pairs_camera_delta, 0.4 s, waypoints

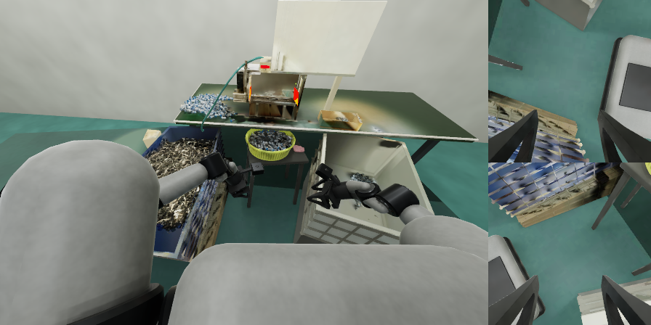R 259 117 628, -59 23 78, 54 -60 59, 56. L 5 110 661, 42 57 71, 20 70 -69, 54. Base. Camera 588, 0 -69 -72

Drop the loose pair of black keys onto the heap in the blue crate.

R: position x=+0 y=+0 z=+0 grip=-1 | L: rotation rx=+0.0 ry=+0.1 rz=+0.0 grip=-1 | base forward=+20 left=+1 turn_left=-0.9
